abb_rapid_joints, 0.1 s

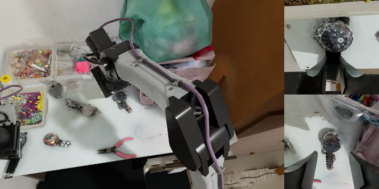R joints 28 123 101 -48 9 4, 420 -34 67, 37 1 -93, 35 -93 13, 61. L joints 15 94 52 -40 2 16, 252 301 22, 15 -1 -99, -2 -100 0, 21. Camera 72 -11 673, 46 -14 -88, -16 -98 8
T_ROB_R: MoveAbsJ [28.2,123.5,101.0,-48.0,9.3,4.5], vmax, fine, tool0;
T_ROB_R: g_MoveTo 61.0;
T_ROB_L: MoveAbsJ [15.1,94.3,52.1,-39.8,2.3,16.1], vmax, fine, tool0;
T_ROB_L: g_MoveTo 21.3;

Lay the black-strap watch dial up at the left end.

T_ROB_R: MoveAbsJ [28.2,124.6,97.8,-43.9,9.7,4.9], vmax, fine, tool0;
T_ROB_R: g_MoveTo 60.5;
T_ROB_L: MoveAbsJ [15.1,94.4,52.2,-40.5,2.5,16.1], vmax, fine, tool0;
T_ROB_L: g_MoveTo 0.0;
